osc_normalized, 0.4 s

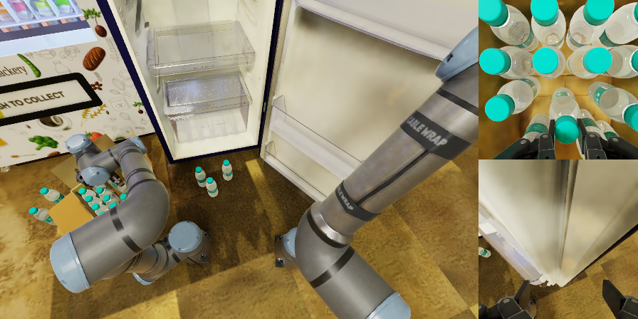R 151 -451 723, 48 1 -88, -1 -100 -2, 88. L 237 589 162, -1 0 -100, 61 80 0, 30. Camera -179 -5 1087, 52 4 -85, 5 -100 -1

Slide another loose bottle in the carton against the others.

[0.000, 0.000, 0.000, 0.000, 0.000, 0.000, -1.00, -0.165, -0.013, 0.006, -0.003, 0.004, 0.000, 0.55]
